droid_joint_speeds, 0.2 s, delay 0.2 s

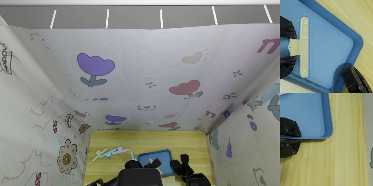R joints 28 -24 3 -101 -27 34 9, 275 -257 23, 51 28 -82, 17 -96 -22, 2. L joints -9 10 -62 -93 29 59 23, 223 -107 25, 26 -32 -91, -77 -64 0, 36. Camera 76 -12 1446, 50 1 -87, 0 -100 -1

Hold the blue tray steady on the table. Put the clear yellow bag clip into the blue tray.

[0.00, 0.00, 0.00, 0.00, 0.00, 0.00, 0.00, 1.00, -0.02, -0.01, -0.03, 0.12, -0.03, -0.10, -0.05, 1.00]
